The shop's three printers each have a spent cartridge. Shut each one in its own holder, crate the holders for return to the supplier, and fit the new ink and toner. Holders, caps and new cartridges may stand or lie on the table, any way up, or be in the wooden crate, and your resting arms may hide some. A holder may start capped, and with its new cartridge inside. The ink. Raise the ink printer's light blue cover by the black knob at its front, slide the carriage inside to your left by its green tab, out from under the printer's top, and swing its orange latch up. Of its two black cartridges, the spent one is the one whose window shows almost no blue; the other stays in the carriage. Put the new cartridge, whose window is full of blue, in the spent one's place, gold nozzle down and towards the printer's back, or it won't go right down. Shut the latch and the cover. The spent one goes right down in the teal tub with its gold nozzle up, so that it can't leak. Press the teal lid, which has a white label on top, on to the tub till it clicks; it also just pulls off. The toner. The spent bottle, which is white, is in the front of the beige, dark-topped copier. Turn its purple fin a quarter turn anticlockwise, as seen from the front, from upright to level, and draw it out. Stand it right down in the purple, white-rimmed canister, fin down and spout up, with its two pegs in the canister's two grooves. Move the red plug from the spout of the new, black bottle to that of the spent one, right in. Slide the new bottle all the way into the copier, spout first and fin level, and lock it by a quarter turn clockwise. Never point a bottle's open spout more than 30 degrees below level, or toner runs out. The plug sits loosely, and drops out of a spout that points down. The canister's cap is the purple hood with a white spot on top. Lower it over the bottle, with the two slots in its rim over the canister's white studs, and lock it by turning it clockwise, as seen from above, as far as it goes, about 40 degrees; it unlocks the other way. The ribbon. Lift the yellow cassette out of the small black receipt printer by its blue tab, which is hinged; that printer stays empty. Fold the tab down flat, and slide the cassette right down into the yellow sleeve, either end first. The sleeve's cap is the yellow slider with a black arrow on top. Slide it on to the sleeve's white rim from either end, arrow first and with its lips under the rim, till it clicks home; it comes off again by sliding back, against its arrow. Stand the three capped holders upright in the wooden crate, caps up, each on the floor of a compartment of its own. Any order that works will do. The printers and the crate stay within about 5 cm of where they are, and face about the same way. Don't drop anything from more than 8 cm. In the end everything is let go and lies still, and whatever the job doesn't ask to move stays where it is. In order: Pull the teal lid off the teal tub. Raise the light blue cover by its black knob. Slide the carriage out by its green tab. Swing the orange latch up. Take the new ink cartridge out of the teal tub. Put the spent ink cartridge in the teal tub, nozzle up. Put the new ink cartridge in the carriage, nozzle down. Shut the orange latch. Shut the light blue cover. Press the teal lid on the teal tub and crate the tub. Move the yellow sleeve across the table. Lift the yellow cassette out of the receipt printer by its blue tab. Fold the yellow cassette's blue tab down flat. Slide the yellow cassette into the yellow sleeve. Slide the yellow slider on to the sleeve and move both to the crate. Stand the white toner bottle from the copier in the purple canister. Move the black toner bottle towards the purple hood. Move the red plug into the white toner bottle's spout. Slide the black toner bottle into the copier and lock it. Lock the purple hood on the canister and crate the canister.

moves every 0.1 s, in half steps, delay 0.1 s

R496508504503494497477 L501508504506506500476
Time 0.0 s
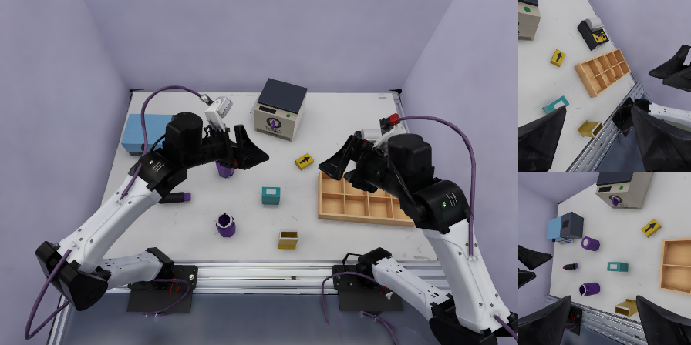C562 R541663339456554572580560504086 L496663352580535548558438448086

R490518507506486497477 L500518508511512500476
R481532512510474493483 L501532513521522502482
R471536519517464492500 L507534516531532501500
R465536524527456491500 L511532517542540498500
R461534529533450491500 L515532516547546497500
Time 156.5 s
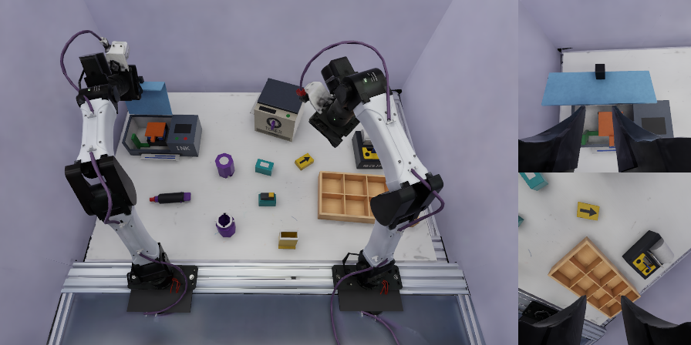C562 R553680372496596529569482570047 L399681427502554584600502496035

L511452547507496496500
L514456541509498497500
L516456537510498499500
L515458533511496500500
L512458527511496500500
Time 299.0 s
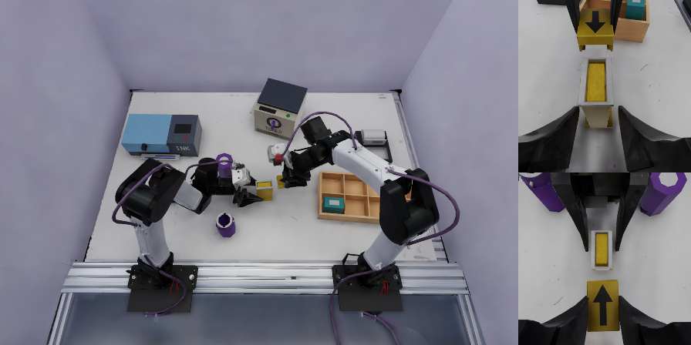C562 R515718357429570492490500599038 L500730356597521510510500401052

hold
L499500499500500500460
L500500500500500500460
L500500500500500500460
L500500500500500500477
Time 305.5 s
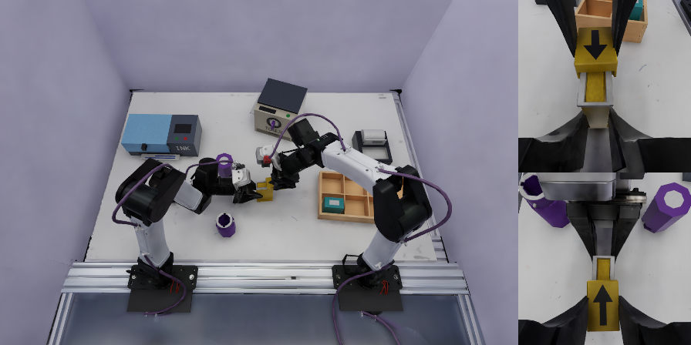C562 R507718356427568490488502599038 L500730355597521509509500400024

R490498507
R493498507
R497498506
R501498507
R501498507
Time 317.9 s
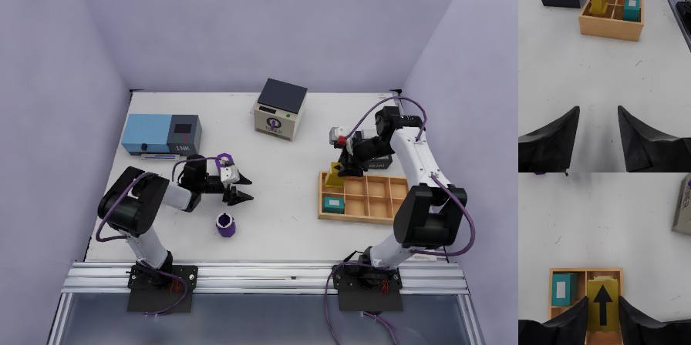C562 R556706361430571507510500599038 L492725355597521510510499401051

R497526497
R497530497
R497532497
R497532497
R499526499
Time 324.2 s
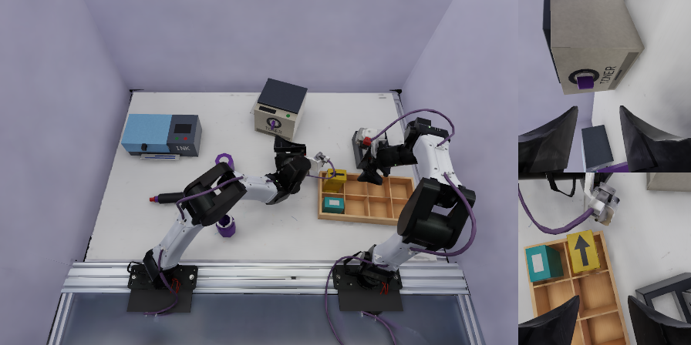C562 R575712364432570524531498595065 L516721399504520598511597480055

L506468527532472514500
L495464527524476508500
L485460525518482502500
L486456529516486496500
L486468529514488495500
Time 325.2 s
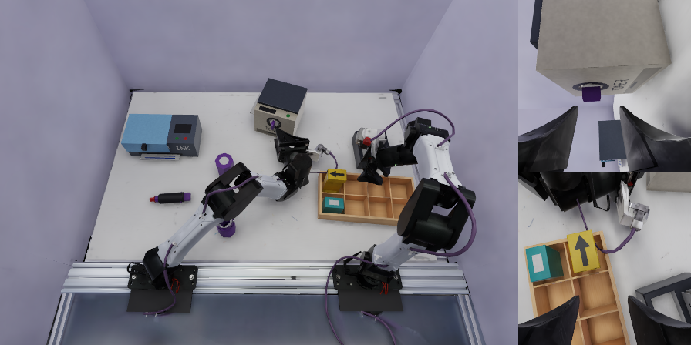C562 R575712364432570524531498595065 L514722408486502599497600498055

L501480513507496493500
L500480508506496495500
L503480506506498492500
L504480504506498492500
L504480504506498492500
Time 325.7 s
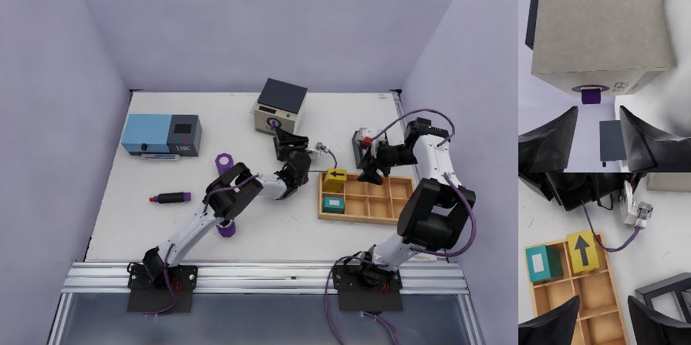C562 R575712364432570524531498595065 L513722409484501599496600498055

L506480503506498492500
L504482504504498493500
L503488503504498496500
hold
hold
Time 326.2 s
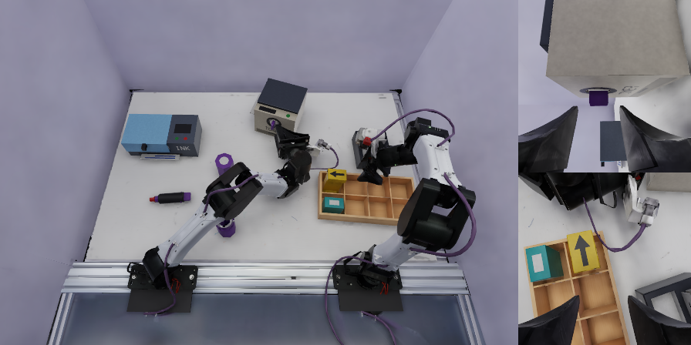C562 R575712364432570524531498595065 L514719410484499599500600501055

L499504499
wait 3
L497500506
L495500510
L491500514
L490500518500500503500
L491500520
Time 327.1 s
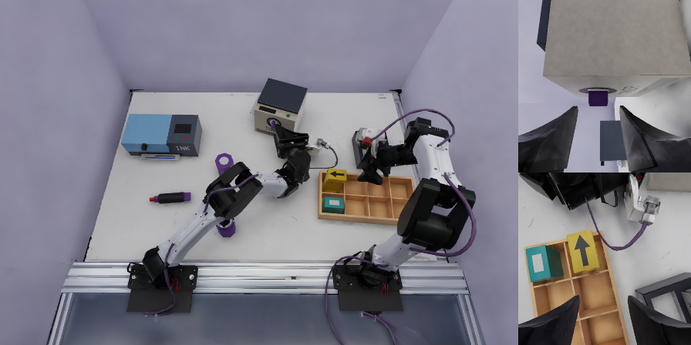C562 R575712364432570524531498595065 L513719411482498598499600502055

L495498518
L499498520501504504500
L501498518503506503500
L502498520503506503500
L499498520503506503500
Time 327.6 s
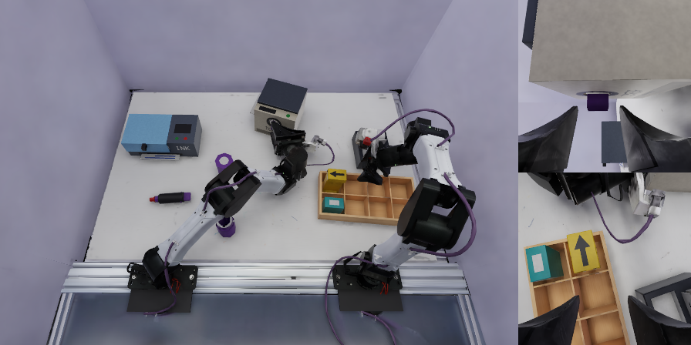C562 R575712364432570524531498595065 L510720414481498598497600502055

L499496523503506503500
L501494521503506503500
L504494516
L507494510
L511494506
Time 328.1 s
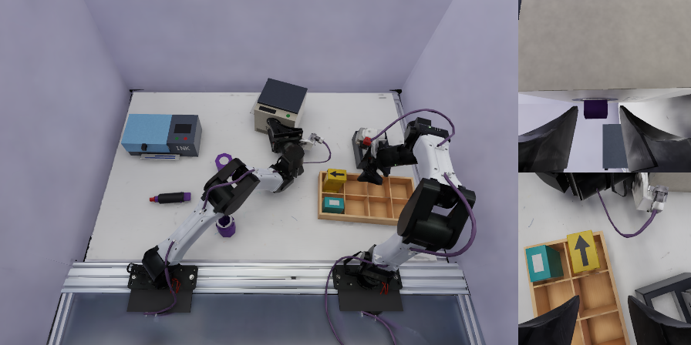C562 R575712364432570524531498595065 L508720417481497598495600502055

L510494505
L510496505
L510496505
L508496503
L506498503
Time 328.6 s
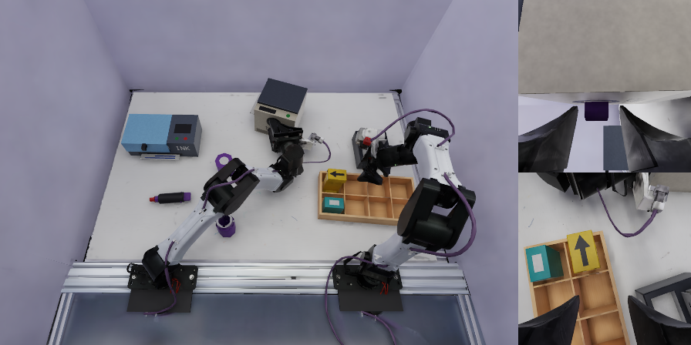C562 R575712364432570524531498595065 L509719417482497598495600503055

hold
hold
hold
hold
hold
L500500500499498499460
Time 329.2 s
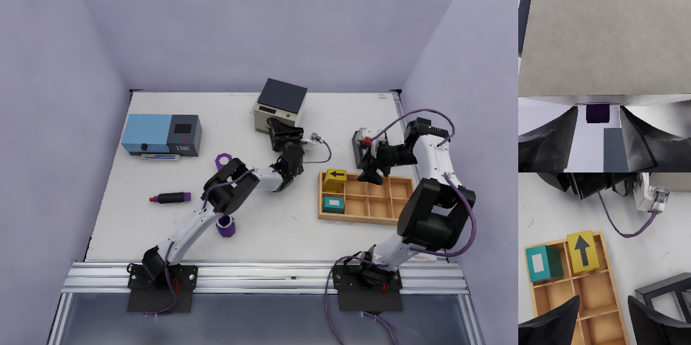C562 R575712364432570524531498595065 L509719418483496599495600503055

L500500500499498499460
L500500500500498500460
L497500500499498501473
L499500499499498501473
L499500499499500501473
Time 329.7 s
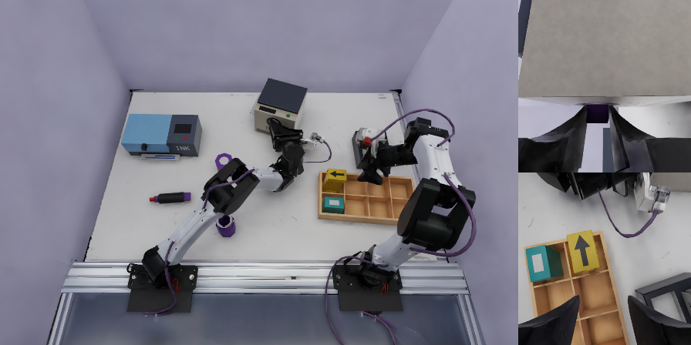C562 R575712364432570524531498595065 L510719418483496598496600503028

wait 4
L499500499496500496490
L499500499495500489490
L499500499491500479490
L497500500487500471490
L497500500481500463490
L499500499480502456490
L501500499477504450490
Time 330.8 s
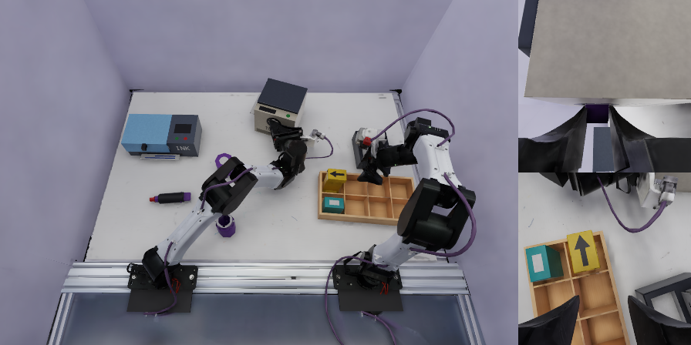C562 R575712364432570524531498595065 L510719418482503598510600499028

L501500499478504447490
L501500499478506444490
L501500499478506441490
L501498499478506441490
L501498499476504440490
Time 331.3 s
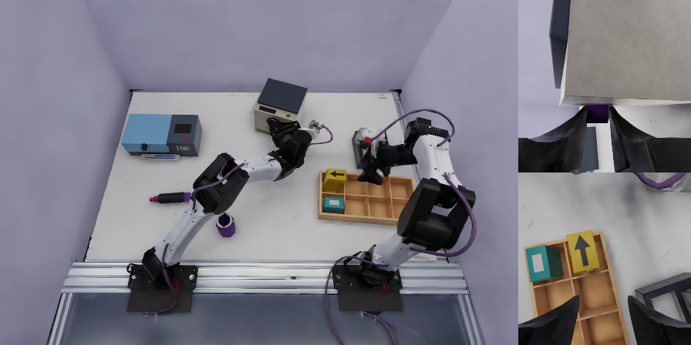C562 R575712364432570524531498595065 L510720418485519597537592488028

L501498499478504439490
L501498499478504439490
L503496497478504439490
L503496497478504439490
L503496497478504439490
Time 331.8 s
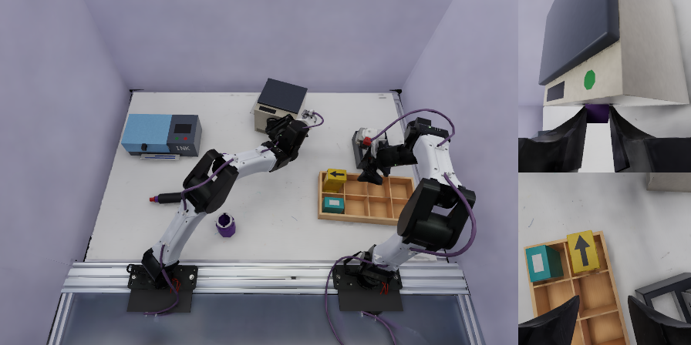C562 R575712364432570524531498595065 L510720418494533594563574478028

L503496497478504439490
L501496499479504437490
L501494499479504437490
L503494497479502437490
L503494497479502437490
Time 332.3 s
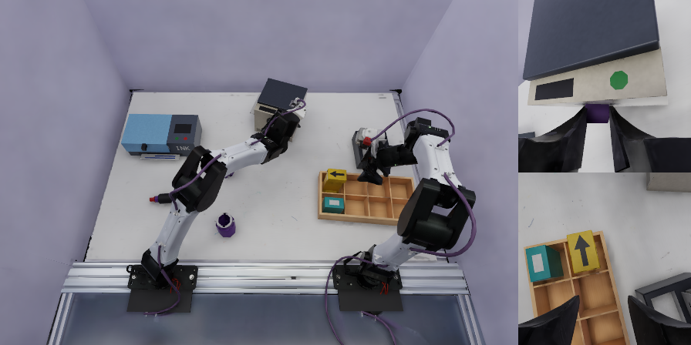C562 R575712364432570524531498595065 L510720417507545589582548470028

L501494499479502440490
L501492499481502441490
L501494499483502450490
L501492499487502457490
L500492500490500463490
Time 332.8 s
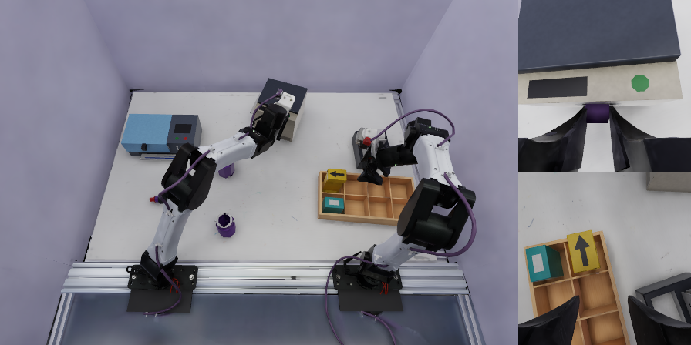C562 R575712364432570524531498595065 L510720417522551583592517465028

L500492500491500467490
L500492500492502469490
L500492500494502470490
L500492500494502470490
L500492500494500470490
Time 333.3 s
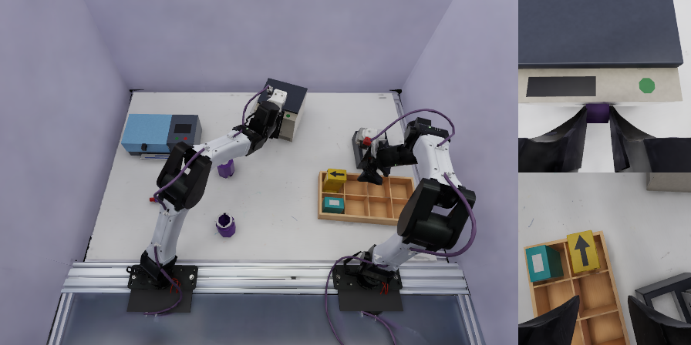C562 R575712364432570524531498595065 L510720417530552580594499465028

L500492500494500470490
L500500500500500500490
L500500500500500500490
hold
hold
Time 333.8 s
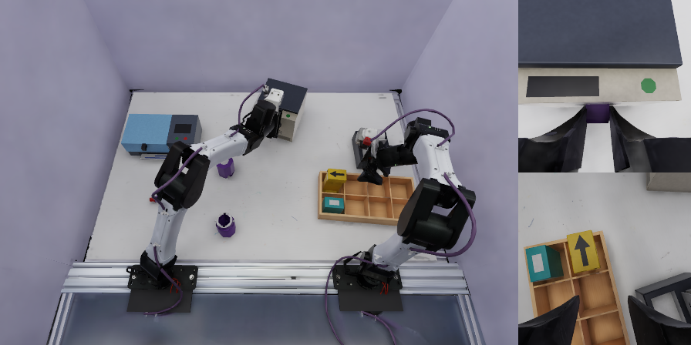C562 R575712364432570524531498595065 L510720417533552579593495464028

L503500497501500504490
L509500495503500509490
L505500490503500509490
L499500487503500509490
L499500487504500507490
L498500483
L495500477
L495500477
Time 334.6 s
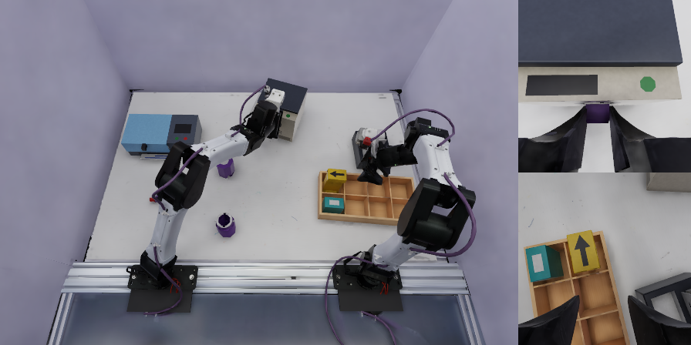C562 R575712364432570524531498595065 L510720417532552579593497464028

L492500471
L491500470
L492500471
L494500476
L496500481
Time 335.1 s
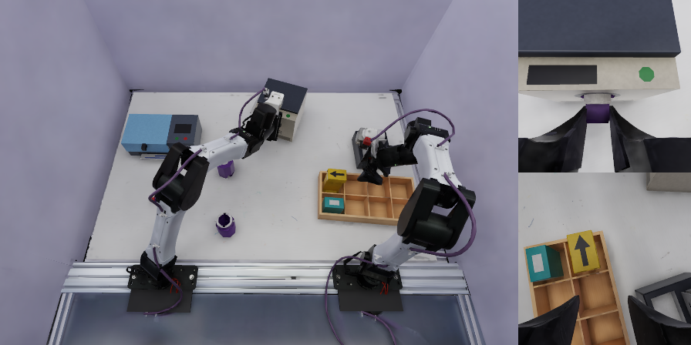C562 R575712364432570524531498595065 L510720415532552579593498464028

L496500484
L498500483
L498500483
L498500486
L499500490
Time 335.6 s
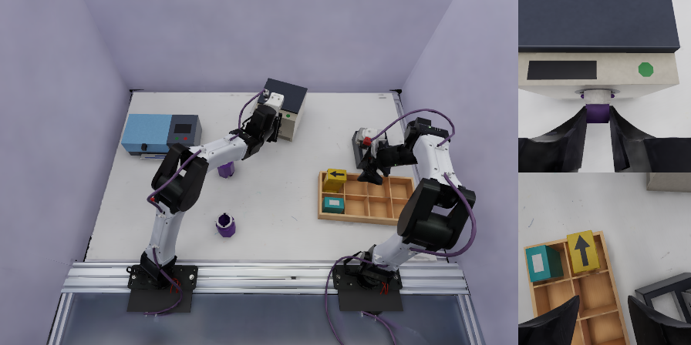C562 R575712364432570524531498595065 L509720413531552580593498465028

L500500494
hold
hold
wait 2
R484494501506494500495 L496500481
R470488501513488502495 L488500464
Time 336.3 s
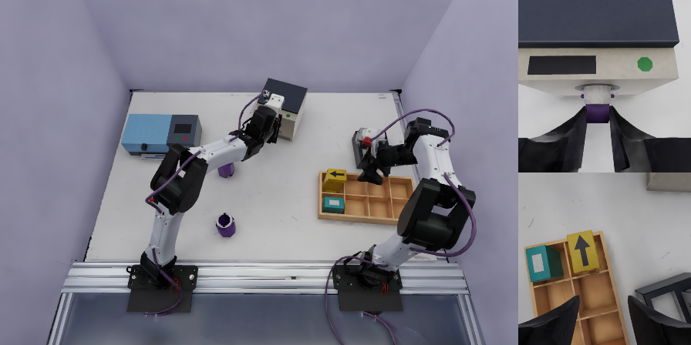C562 R575712364432570524531498595065 L509720413531552580593500464028

R450478503523480501500 L482500449
R439468502532474502500 L480500444
R428462502539468504500 L483498447
R423460503544466506500 L483496450
R421460503545464507500 L484496451500498494490
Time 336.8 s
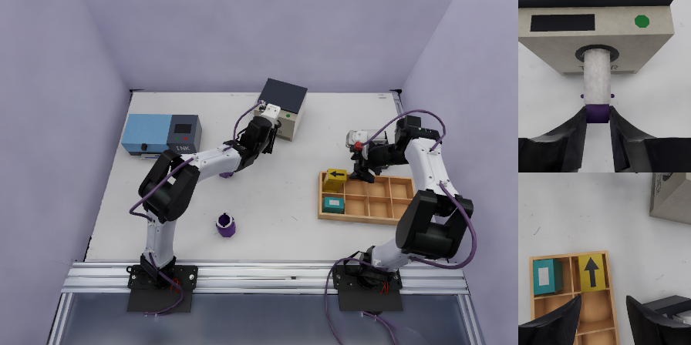C562 R565707364429566523519486597060 L504721402530554579593501463028

R421460503545462507500 L486494453502498493490
R422458505548462507500 L486490453503498492490
R422460505548462507500 L487480457506496489490
R422466505548464507500 L484462457508500482490
R421468506548464507500 L481448457508506476490
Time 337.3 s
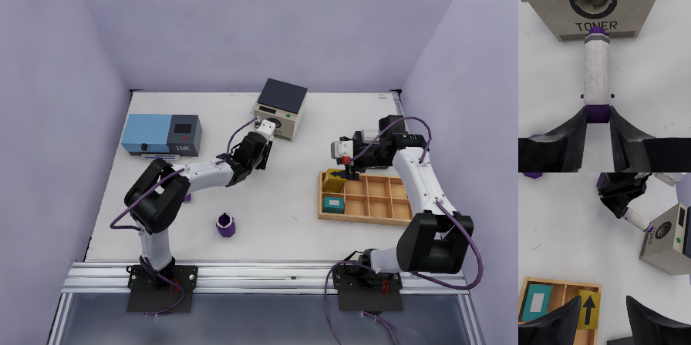C562 R549699363421558521497462593060 L499725388530559575592503461028

R422476508548464507500 L483438456505518468490
R422482510549464509500 L491432456503530462490
R423490512551464507500 L497432456501538458490
R423492515551464507500 L497436456498542458490
R423492515554464507500 L502442449498548460490
